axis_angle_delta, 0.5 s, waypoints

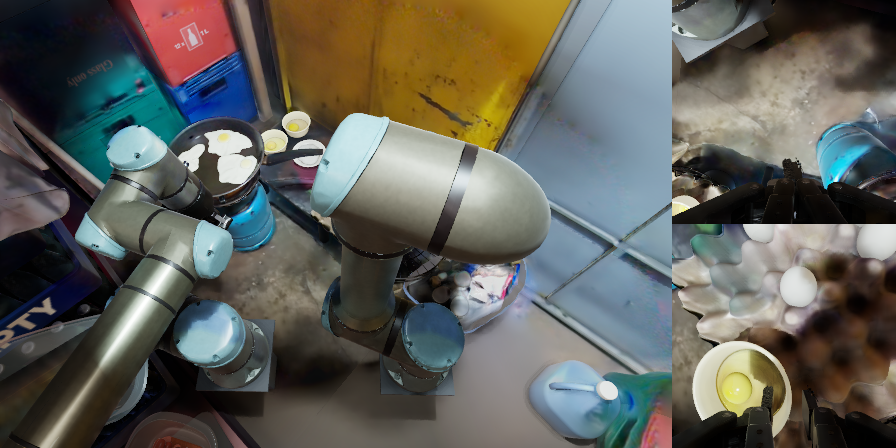R 356 -150 298, -3 21 -98, 23 -95 -21, 26. L 241 233 477, 11 -13 -99, 46 89 -7, 0. Camera -165 -46 1232, 48 3 -88, 2 -100 -2

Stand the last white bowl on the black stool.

right position: -0.1 0.6 -3.0; rotation: 0.96 0.27 -0.03 0.4; gripper: 0.0
left position: 0.0 0.0 0.0
